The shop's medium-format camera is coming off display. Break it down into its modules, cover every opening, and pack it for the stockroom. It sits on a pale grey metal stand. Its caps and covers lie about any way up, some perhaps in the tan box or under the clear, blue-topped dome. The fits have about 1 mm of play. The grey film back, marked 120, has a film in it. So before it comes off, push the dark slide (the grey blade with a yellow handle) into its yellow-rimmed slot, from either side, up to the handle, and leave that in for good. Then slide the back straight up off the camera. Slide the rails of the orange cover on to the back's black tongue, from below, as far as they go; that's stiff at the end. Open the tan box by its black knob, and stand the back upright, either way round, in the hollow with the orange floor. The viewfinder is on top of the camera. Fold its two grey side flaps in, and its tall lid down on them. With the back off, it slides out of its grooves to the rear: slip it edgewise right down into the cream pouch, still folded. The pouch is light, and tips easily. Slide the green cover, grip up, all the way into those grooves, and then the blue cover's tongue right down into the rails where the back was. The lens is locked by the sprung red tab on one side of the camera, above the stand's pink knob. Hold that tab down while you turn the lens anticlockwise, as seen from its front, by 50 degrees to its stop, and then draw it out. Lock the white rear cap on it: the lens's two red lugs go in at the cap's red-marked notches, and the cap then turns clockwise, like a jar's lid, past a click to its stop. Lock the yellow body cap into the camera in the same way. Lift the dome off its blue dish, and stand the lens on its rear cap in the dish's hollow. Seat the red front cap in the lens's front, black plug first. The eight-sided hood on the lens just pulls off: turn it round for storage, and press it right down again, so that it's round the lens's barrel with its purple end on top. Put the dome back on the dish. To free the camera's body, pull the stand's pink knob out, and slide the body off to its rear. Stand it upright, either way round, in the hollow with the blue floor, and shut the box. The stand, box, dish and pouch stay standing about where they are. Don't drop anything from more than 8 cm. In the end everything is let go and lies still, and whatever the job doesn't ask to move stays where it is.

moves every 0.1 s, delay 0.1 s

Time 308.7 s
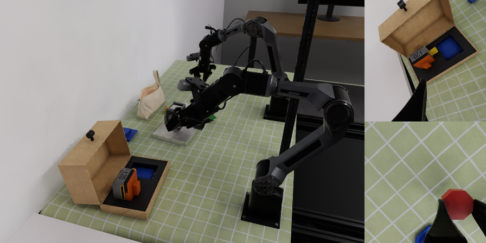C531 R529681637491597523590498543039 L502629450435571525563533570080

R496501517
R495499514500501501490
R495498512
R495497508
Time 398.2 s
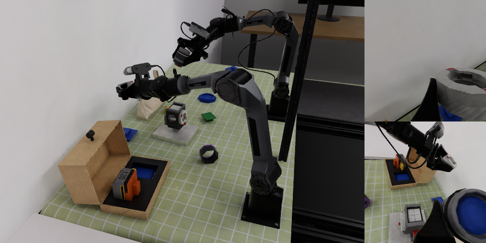C531 R494617550432538437427477565051 L454630519436523573577511563058

R505496490498496500490 L523505532500518504490
R505497490498496500490 L527506533500520504490
R505497491498496500490 L523504527501517503490
R505497491498496500490 L527505528501519503490
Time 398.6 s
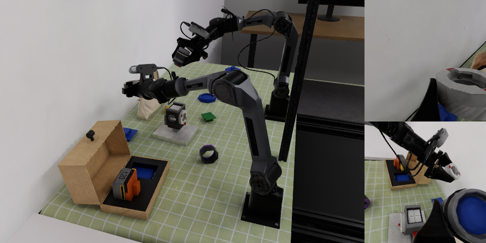C531 R494617550432538437427477564051 L460632526448522583586515549058

R505497490498496500490 L531505529501521503490
R505497491498496500490 L525503523501516502490
R505497491498496500490 L529503524501518502490
R506497491498496500490 L533503524501520503490
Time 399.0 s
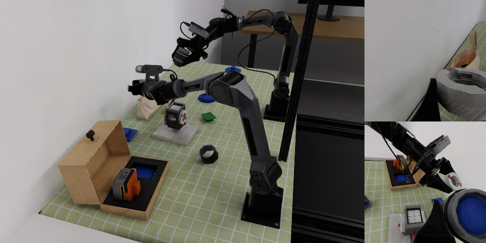C531 R494617550432538437427477564051 L468634533465521591593519531058

R506497491498496500490 L539503525501525504490
R506497490498496500490 L543503525502526504490
R506497491498496500490 L544501521502527504490
R506497491498496500490 L544499518502526505490
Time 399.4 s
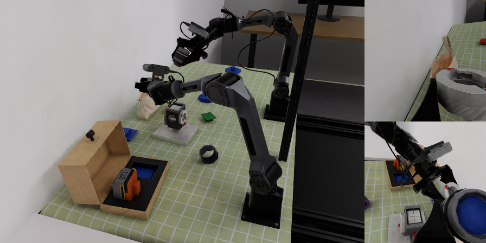C531 R494617550432538437427477565051 L479636540490519598597522506058

R506498491498496500490 L531498512502518504490
R506498491498496500490 L528496508503517504490
R506498491498496500490 L526494506503516504490
R506498491498496499490 L526494506503516504490
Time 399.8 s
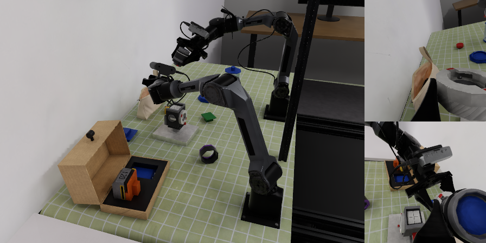C531 R493616550432537437427477564051 L489636543510517598595526486058

R506498491498496499490 L522492505504513504490
R506498491498496499490 L518491504505511504490
R506499491499496499490 L514490503505508503490
R506498491499496500490 L512491503505507503490
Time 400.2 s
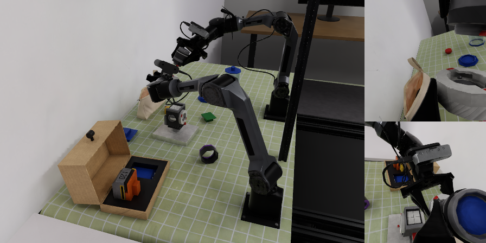C531 R493616550432537436427477564051 L494634543522515596591531474058

R506499491499496500490 L511491503504506503490
R506499491499496499490 L511491504504506502490
R506499491498496499490 L511491504504505502490
R506499491498496499490 L510493503504505502490
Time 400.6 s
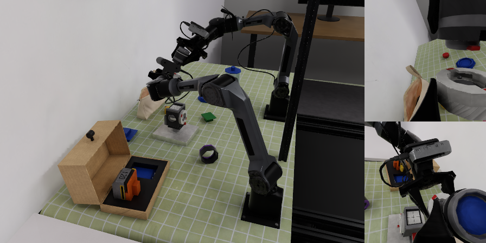C531 R493616550432537436427477564051 L496631544527512596589535471058

R507499491499496499490 L507496503503503501490
R507499491498496499490 L505497502502502500490
R507499491498496499490 L504498502
R507499491499496500490 L503497502
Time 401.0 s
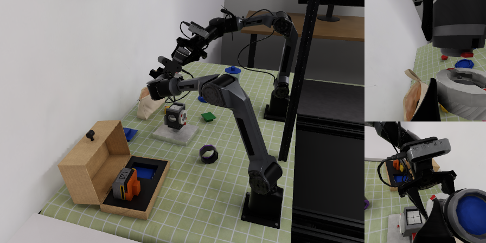C531 R493616550432537436427477564051 L497630544529512595587538469058

R507498491499496499490 L503498502
R507499491498496499490 L503498502
R507498491498496499490 L503498502
R507499491499496500490 L503497502
R507499491498496499490 L503498502
R507499491498496499490 L503498502
R507499491498496499490 L503498502
R507499491498496499490 L503498502
R507498491498496499490 L503498502
R506499491498496499490 L502498502
R505499492499497499490 L502498502
R505499493
R504498494
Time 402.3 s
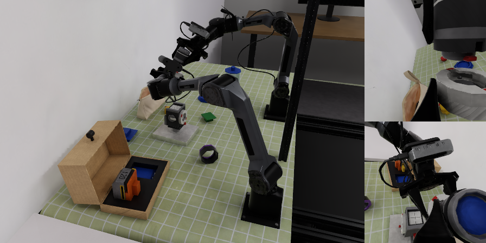C531 R494616549433537435426477563051 L498630544530511595587537468058

R504499494
R504499495
R504499495
R504499495
R504498495
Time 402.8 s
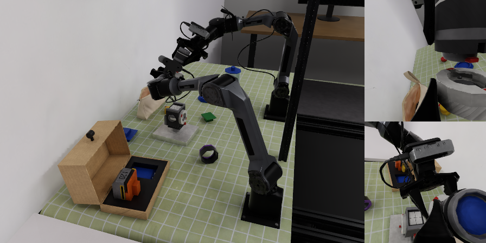C531 R494616548433537435426478563051 L498630544530510595587537469058

R504498495
R504499495
R504499496
R503499496
R503499496 L500499502501501500490
R503499496 L501498505502501499490
R503499496 L501498506
R503499496 L502497506502501499490
R503499496 L503496506
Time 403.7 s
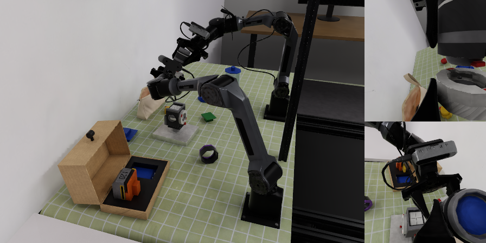C531 R494616548434537435425478563051 L498629546531509595587537468058

R502499498 L503494504
R502499499 L504493503
L502495501
L500496500
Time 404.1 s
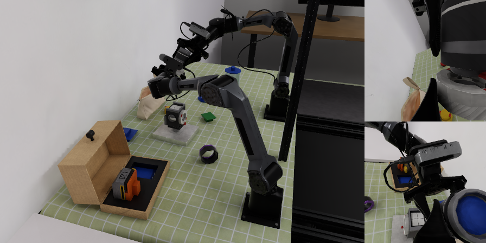C531 R495616547435537434425478562051 L500628547532507594587537468058

L499497499
L499497499
L499497499
L499497499
L499497499
L499497499
L499497499
L499497499
L499497499
L499498500
hold
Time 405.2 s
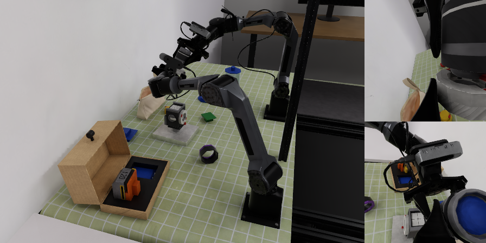C531 R495616547435537434425478562051 L500628547532507594587537468058

hold
hold
L499500498500498499490
L500499495500497499490
L501499496
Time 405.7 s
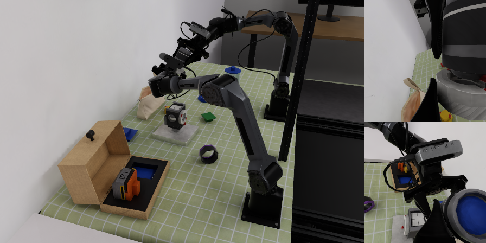C531 R495616547435537434425478562051 L500627547531507595588536468058

L500500497
L499502499
L499503499
L499503499
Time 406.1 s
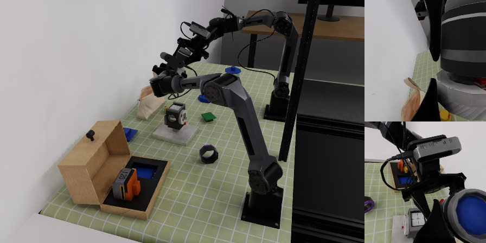C531 R495616547435537434425478562051 L500626546530507595588536470058

L499502499
L499502499
L499502499
L499502499
L499502499
L499502499
L499502500
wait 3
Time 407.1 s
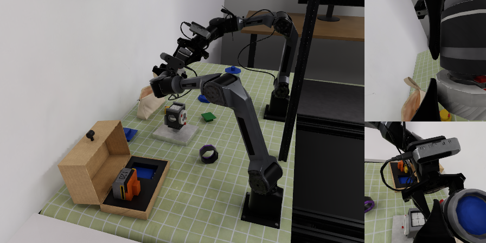C531 R495616547435537434425478562051 L500627546530507595588536470058

L500499500
L501498500500499500490
L502496500
L502495501
L503494502
L504495502
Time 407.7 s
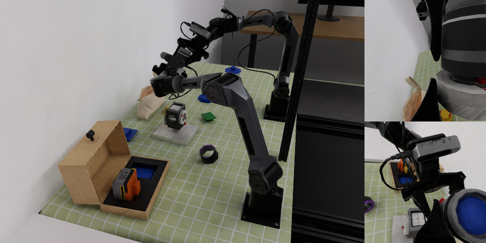C531 R495616547435537434425478562051 L500626546528507596589537471058

L505494502
L505493502
L506492502
L507491502
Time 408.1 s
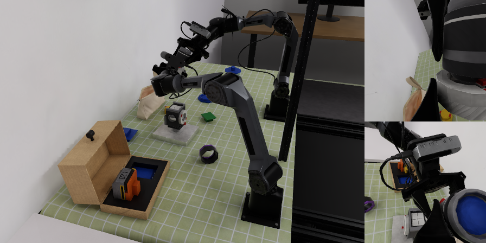C531 R495616547435537434425478562051 L500626546527507596589536472058

L507490502
L508488503
L508488503
L508489503
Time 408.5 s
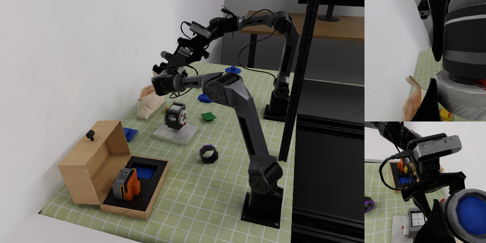C531 R495616547435537434425478562051 L500626547527508596589535472058

L508489502
L508488502502502501490
L507488502502502501490
L507489502502502501490
L508489502502502500490
L508488502502502501490
L505493501503502501490
L503497500503501501490
L502501499503501501490
L501503499
